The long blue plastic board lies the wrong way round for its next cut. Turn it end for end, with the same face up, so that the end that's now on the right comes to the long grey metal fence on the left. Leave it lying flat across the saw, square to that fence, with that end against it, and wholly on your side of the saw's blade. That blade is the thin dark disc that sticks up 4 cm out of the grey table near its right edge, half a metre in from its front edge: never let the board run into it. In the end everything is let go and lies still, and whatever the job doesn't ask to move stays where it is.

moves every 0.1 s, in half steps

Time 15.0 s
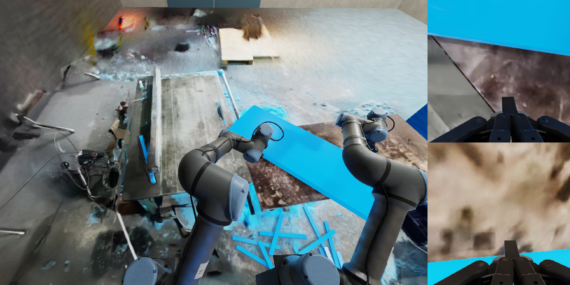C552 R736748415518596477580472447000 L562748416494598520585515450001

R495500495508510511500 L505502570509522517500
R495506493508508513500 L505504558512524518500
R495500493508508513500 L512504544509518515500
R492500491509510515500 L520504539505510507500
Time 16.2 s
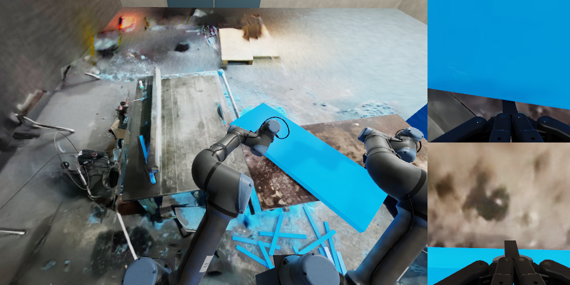C552 R730749392489599498563506423000 L566748444484589542559543432001

R456498362495538497500 L530502592526538518500
R450498363491538494500 L536502593526536518500
R437498369491538496500 L541504588525536514500
R431498373496538499500 L547502585527536513500
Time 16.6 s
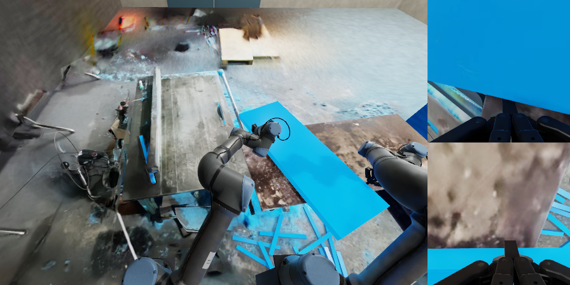C552 R720749367491599496542500409000 L572747461487579559538560429001

R418498381500538500500 L547504577522536510500
R413498384500536500500 L547504575520536506500
R401498395500536500500 L547506566509538496500
R396498400500534500500 L542506563506538489500
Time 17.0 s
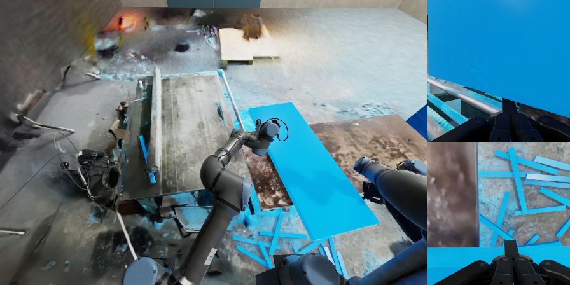C552 R703748346490600498520500402000 L580746475501572570520568429001

R380498417500532500500 L520496541501524486500
R373500430500530502500 L498486521499506484500
R361500445500530502500 L473476499497488484500
R355500452500530502500 L462464495497480482500
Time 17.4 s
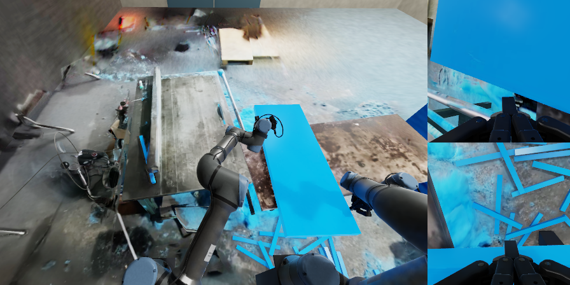C552 R679748333490599500500500400000 L579744478510572569525565429001

R348500462500530500500 L452458485495474485500
R347500468500530500500 L446456482495472485500
R345500476500530500500 L438454473495472485500
R344500483502528500500 L431452470495472483500
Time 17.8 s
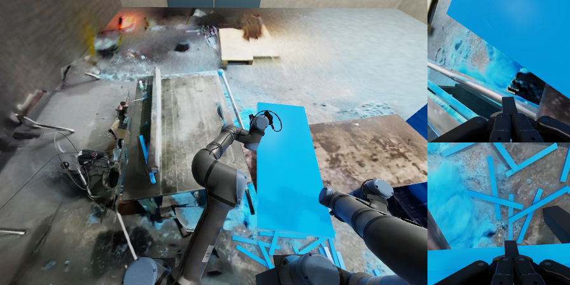C552 R651748327490600502481500402000 L569736474505573568543560433001

R344500491502530500500 L422448464495470483500
R343502497500530502500 L419446460495470483500
R342500505500530502500 L411446452495470483514
R343500511500528502500 L407444448494470481514
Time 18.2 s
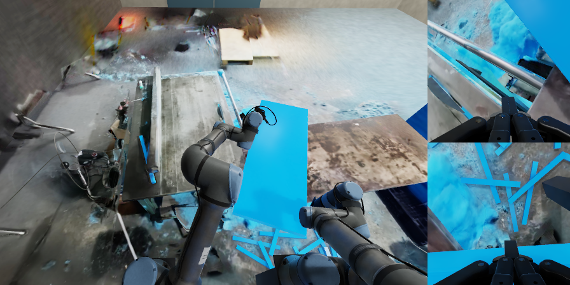C552 R622748327491599504463500407000 L553726467501575566562551441007

R345500521500530500500 L397442440494468481526
R346502525500530500500 L394440437494468481514
R353500532500528500500 L392442433495470483524
R360500535500526500500 L391444431495472483512
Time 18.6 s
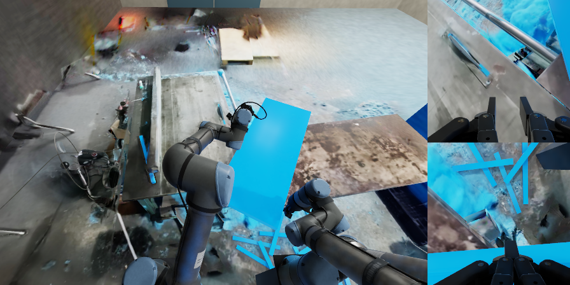C552 R594748332492599506446500416000 L533716455497578563578541453033

R386500530500522500500 L410454442495478487518
R404500522500518500500 L426462451498482488507
R433500513500512502500 L451476467499488492509
R449500510500510502500 L460480473499490494500
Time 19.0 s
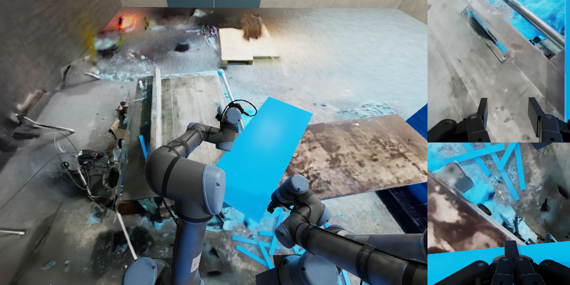C552 R578748336492599507437500422000 L520709446495579561585535462047

R474500505 L481490487
R488500502 L491496494
hold
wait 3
R494502501500490500500 L495500495
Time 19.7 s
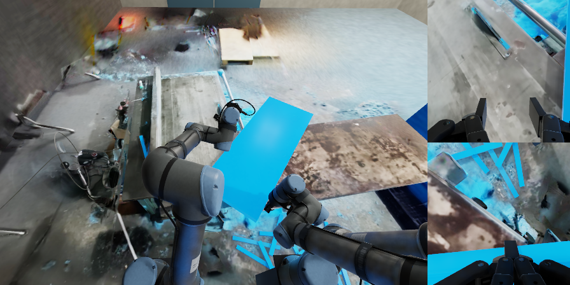C552 R576748336492599507436500423000 L518708445495579561586534463048

R488500502500482500500 L488496490500498498500
R453500511498490500500 L455482468497492494508
R421498521500504500500 L427468449496486491508
R383500526500518500500 L398456426496480489515
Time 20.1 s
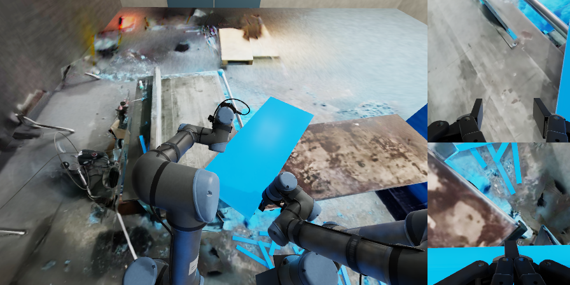C552 R566748339492599506439500421000 L509705438494581559590530467056

R371500526500522500500 L389452419498480488508
R357500529500524500500 L384450416498478488515
R357500531500522500500 L387452418496480489508
R355500540500522500500 L391454419496480489515
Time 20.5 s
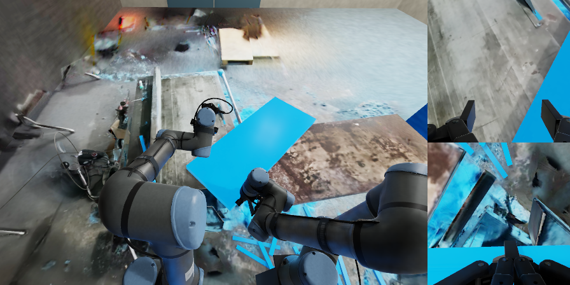C552 R540748344493599508428500431000 L488696423493582556595523479072

R356500548500524500500 L391454421496480489507
R363500562500526500500 L391454421498480488514
R369500572500526500500 L389454421497480486508
R389500580500522500500 L401460429498482488509
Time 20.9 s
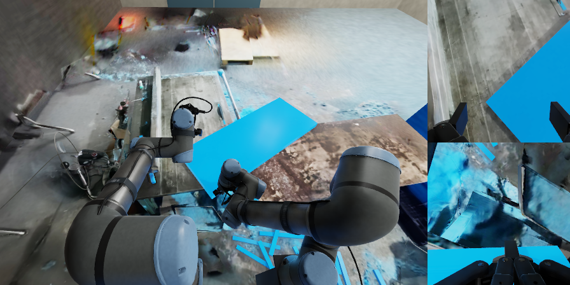C552 R515748356494599509418500443000 L468687408492584554599515491086

R401502582500520500500 L413464437496484491500
R442492558500514500500 L439474455497488494500
R467482533500510498500 L453480466497490494500
R515450513 L448478461499490494500
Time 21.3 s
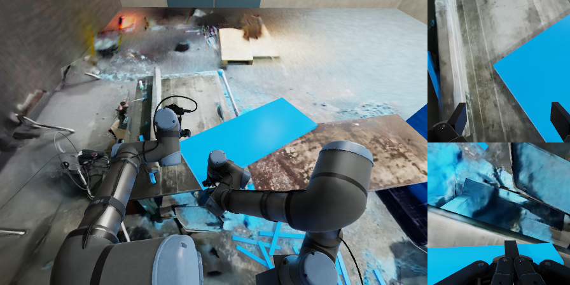C552 R504746365495599509413500450000 L456682399492585551599510499088

R535422514 L429472448499488492500
R585416543501508504500 L420466442499486492500
R615428568501514508500 L424468445497486493500
R640452594504526511500 L439474455497488494500
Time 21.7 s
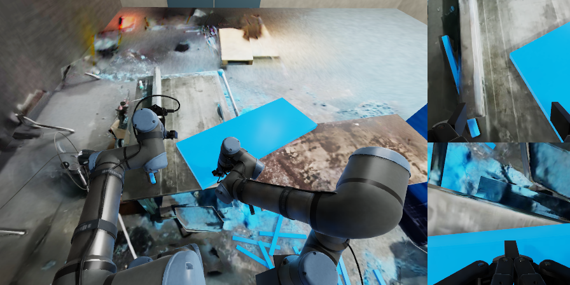C552 R520732374493599510410498456000 L442676389491586550600505508088

R640466596507532513500 L451480465497492494500
R641482602507538517500 L465488474499494496500
R642486603507536517500 L469488477499494496500
R642494603505538517500 L476490482
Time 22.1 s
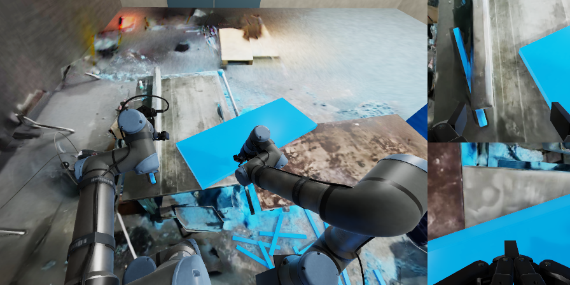C552 R546728393486598517403490477000 L436674384492587548599503512088

R640496604505538515500 L477490484499496496500
R642498603505538517500 L482490489
R642500603507536517500 L484492489500496498500
R642502603507536517500 L486492492
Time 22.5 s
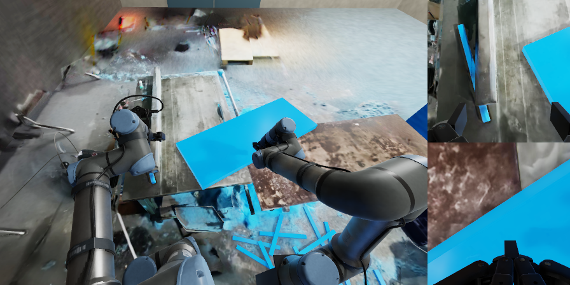C552 R572728412481595525402480500000 L432673382492587548599501514088

R642502603507536515500 L486492490
R642504603505536515500 L486494492500498498500
R642506603505536515500 L488494492
R642508603505536515500 L491496496
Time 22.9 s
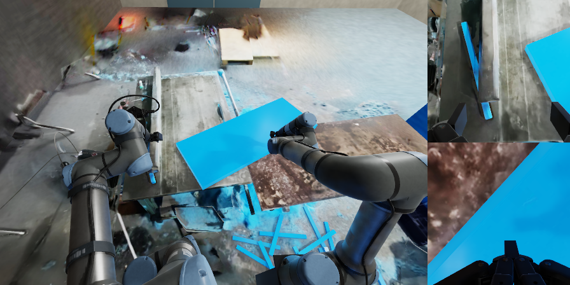C552 R598728431479592533407470522000 L430672380492588547599500515088

R644508603507536515500 L493494497
R644508603507534515500 L493496497
R643508601505534515500 L493496497500498500500
R643510601505532513500 L495496497
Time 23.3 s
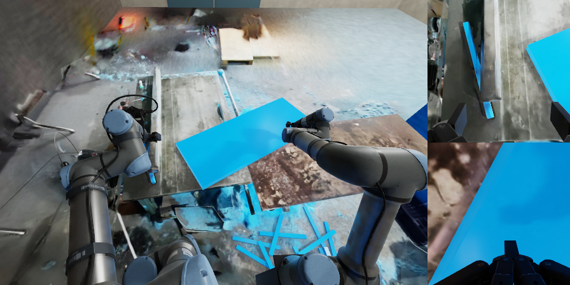C552 R625729451478588542417461540000 L429671379492588547599500516088

R641512602505532513500 L496498499
R641512602505532513500 L496496499
R643512601505532515500
R645514599505530515500
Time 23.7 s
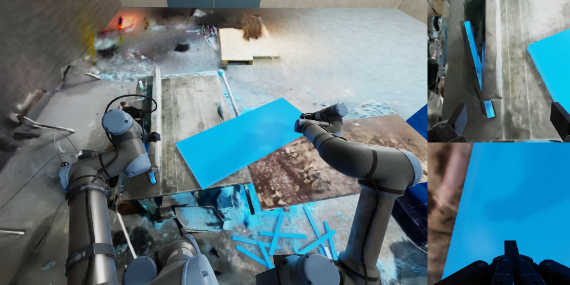C552 R651731470480585549431452554000 L428671379492588547599500516088

R645516599505530513500
R645518599505530513500
R643520597505530513500
R630522587504526511500
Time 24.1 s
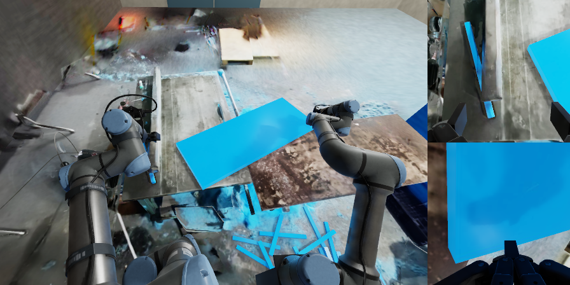C552 R677733489483581556446445564000 L428671379492588547599500516088

R617522580502524510500
R581522554501516508500
R553522535501510506500
R523516512
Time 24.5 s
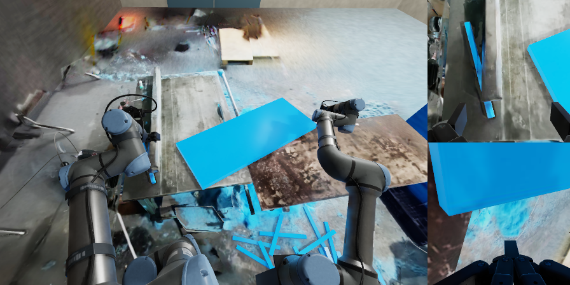C552 R691736499485580559455442568000 L428671379492588547599500516088

R511508504
R502504498
hold
hold
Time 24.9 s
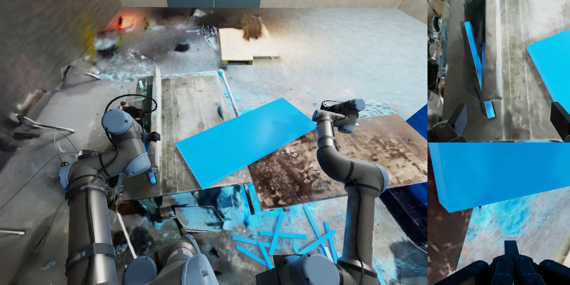C552 R692737499485580559455442568000 L428671379492588547599500516088

hold
R496508501
R490516502
R476536504499496504500
R465550507498490509500
R457548500494488511500
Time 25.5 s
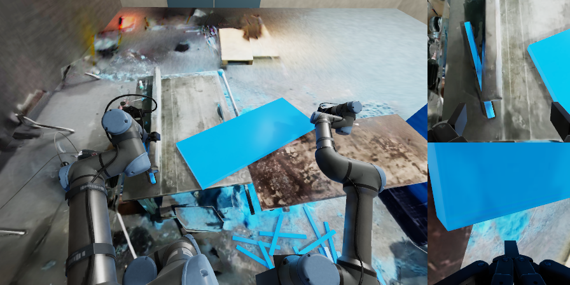C552 R688743499481580557455441567000 L428671379492588547599500516088

R456538492490490512500
R464520482490494512500
R476510478490496512500
R483504465492500510500
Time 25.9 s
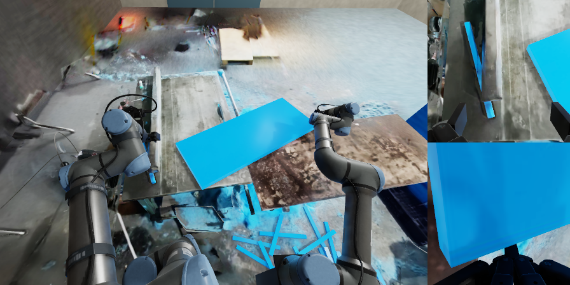C552 R682747496472581551457442569000 L428671379492588547599500516088

R488496456495502507500
R481494434496508503500
R479494421496510501500
R473494409489512498500
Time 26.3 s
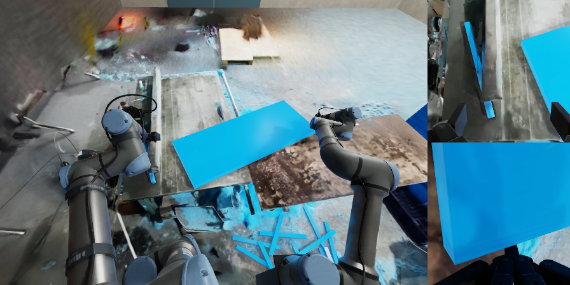C552 R679748483473583550462444573000 L428671379492588547599500516088

R471494410485510497500
R466496407479510496500
R466494407475510497500
R468496415475510499500
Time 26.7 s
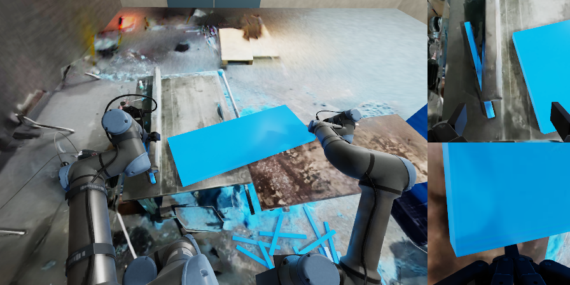C552 R673747466478589539466455583000 L428671379492588547599500516088

R469496424475508499500
R478498447484506499500
R483498465487504498500
R493498485
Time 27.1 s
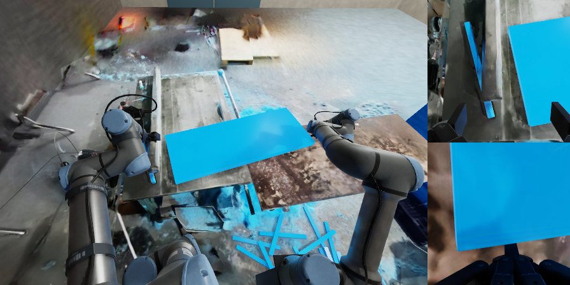C552 R670747457480593531469464588000 L428671379492588547599500516088

R495498493
R496498499
hold
R498498500
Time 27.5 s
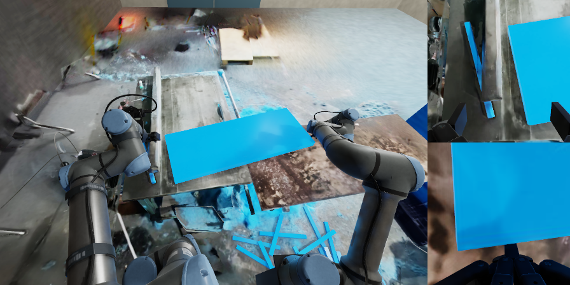C552 R670747456480593530469465588000 L428671379492588547599500516088

R498498500
R498498500
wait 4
R499500496498504500500
R496500491496508501500
R492500477492508500500
R488500468489506498500
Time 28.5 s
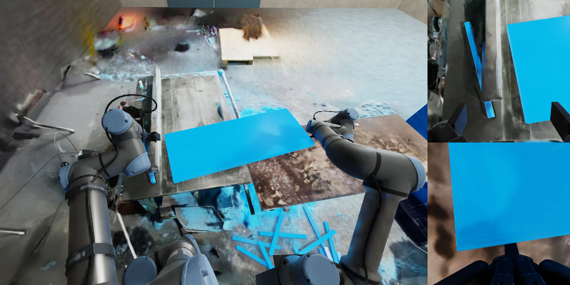C552 R669747454481594528472468591000 L428671379492588547599500516088

R486500460487504496500
R486502456485506497500
R484502456485506497500
R484502458487506498500
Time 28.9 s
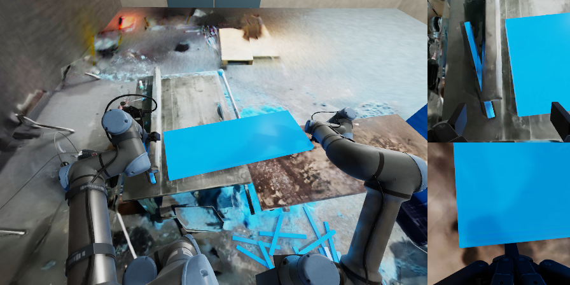C552 R666747446484597520475476594000 L428671379492588547599500516088

R484502460487504498500
R484504460487504498500
R485502462487506496500
R485502462489506496500
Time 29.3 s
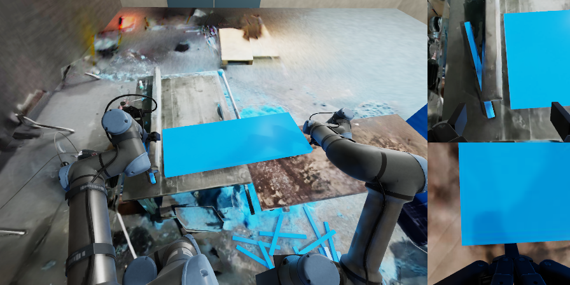C552 R663747439486598513478484596000 L428671379492588547599500516088

R487502464489506498500
R491502463491504498500
R494502467491504498500
R492502467491504498500
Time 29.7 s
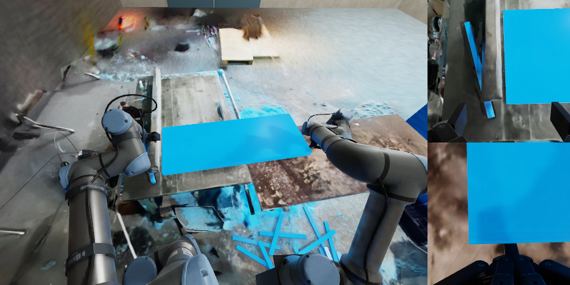C552 R661747433488599508480489597000 L428671379492588547599500516088

R492502469492506500500
R492502469494506499500
R496502476496504499500
R494502481
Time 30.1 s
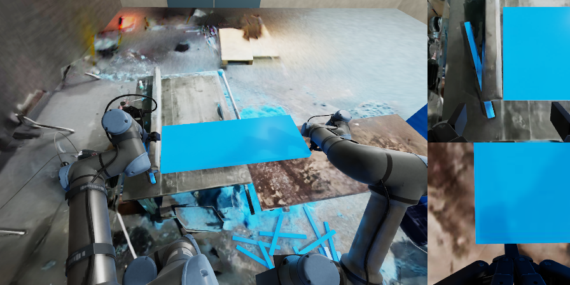C552 R660748428489599505483493598000 L428671379492588547599500516088

R498500490
R499500496
hold
hold
R498502511
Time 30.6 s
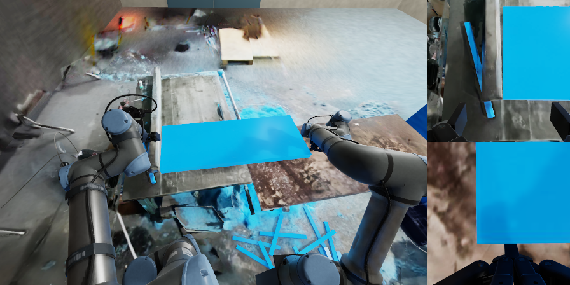C552 R660747427489599505483493598000 L428671379492588547599500516088

R496502523504502501500
R496502533508502500500
R496504535510502500500
R494504552512502500500
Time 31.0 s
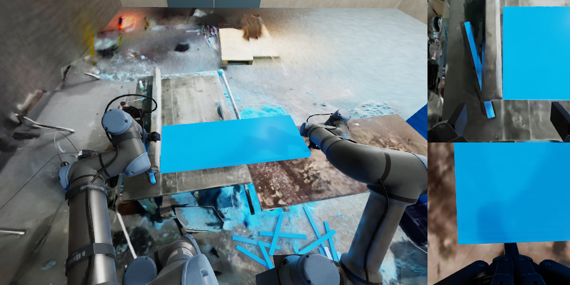C552 R659747433489599510484488598000 L428671379492588547599500516088

R492504567516502501500
R491504579520502500500
R491504581520502500500
R489504583520502500500
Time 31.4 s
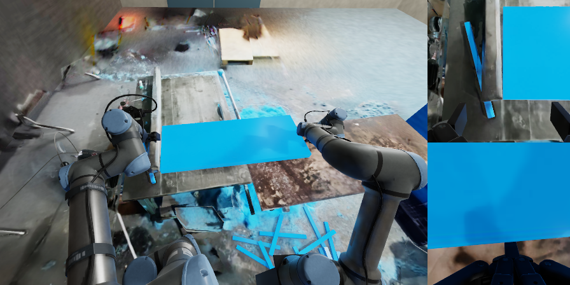C552 R657747447489597523485476596000 L428671379492588547599500516088

R489504583520502500500
R489504581520504500500
R487504582520504500500
R487504582521504502500
